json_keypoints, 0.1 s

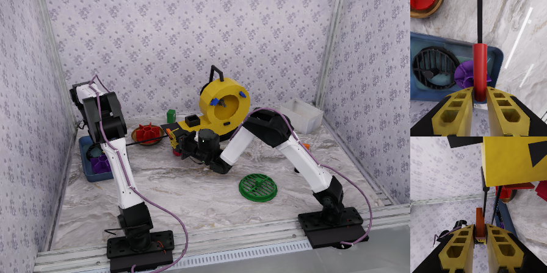R 403 169 128, 78 63 3, -4 10 -99, 14. L 383 414 113, 0 -18 -98, -95 -29 5, 18. Camera -735 226 941, 80 -13 -58, -16 -99 0
{"right": {"points": [309.4, 93.3, 124.3, 403.5, 166.8, 145.1, 402.2, 170.2, 111.7]}, "left": {"points": [382.1, 435.8, 230.7, 364.7, 408.7, 113.6, 400.6, 419.8, 111.8]}}

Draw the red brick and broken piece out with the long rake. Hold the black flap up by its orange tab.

{"right": {"points": [311.5, 91.9, 125.7, 404.8, 166.8, 139.8, 404.0, 168.8, 119.9]}, "left": {"points": [383.7, 427.6, 231.4, 375.6, 402.9, 113.8, 394.6, 408.9, 112.9]}}
